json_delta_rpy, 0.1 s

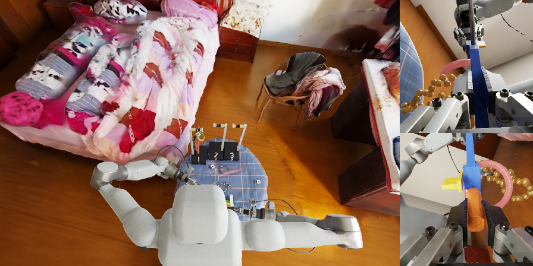R 173 -152 231, 17 99 -2, 30 -7 -95, 17. L 266 -13 253, -49 -87 -10, -36 10 93, 10. Camera -100 -13 1442, 53 2 -84, 2 -100 -1

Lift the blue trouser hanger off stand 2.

{"right": {"grip": 0.00}, "left": {"grip": 0.00}}
